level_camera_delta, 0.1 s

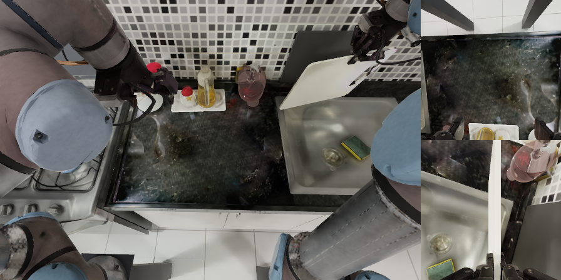R 453 488 570, -7 98 17, -25 -18 95, 8. L -141 406 331, 17 97 16, -99 16 5, 88. Camera 806, -1 87 49, 100 1 0

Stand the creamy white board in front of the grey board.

R499528566499529497492 L500500500
